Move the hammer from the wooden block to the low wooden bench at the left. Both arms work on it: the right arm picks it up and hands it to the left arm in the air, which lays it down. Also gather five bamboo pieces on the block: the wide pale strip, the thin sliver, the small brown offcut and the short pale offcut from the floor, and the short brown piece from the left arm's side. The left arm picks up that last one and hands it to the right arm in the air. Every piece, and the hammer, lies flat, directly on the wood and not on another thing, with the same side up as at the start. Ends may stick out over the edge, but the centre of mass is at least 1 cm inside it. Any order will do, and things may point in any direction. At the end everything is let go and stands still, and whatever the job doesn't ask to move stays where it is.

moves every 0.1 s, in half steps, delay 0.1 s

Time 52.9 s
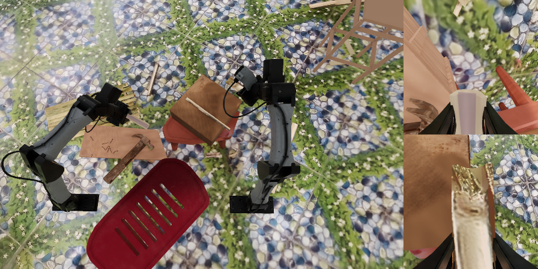C573 R540687354460581543563490577035 L417727339522596520545472585029

R484522505492502497490 L518438497511500487490
R484520503494500498490 L514440499511502489490
R484520503494498498490 L516440499513502489490
R488518503494498498490 L516440499513504489490
R492514503 L516440499513504489490
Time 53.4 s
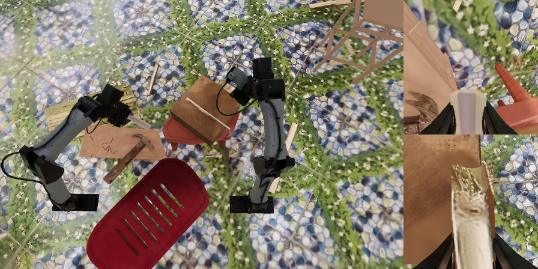C573 R535693355460584537562495578035 L418726338522595520544472586029

R492508499496500498490 L514446501511504489490
R492506497 L512458503509502491490
R492510499496500498490 L510476505506502494490
R494510500 L506490504
R498508500 L504496502
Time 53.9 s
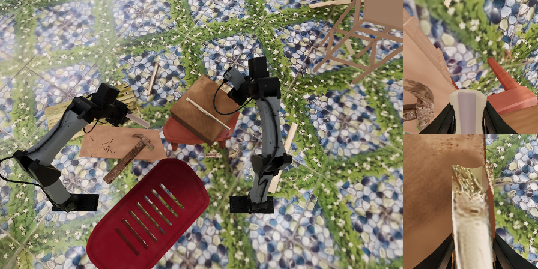C573 R532696356460585534561496579035 L420719338527593524543466584029

L502498504
R502496496
R502496496
R502496496
R502496496
R502496496
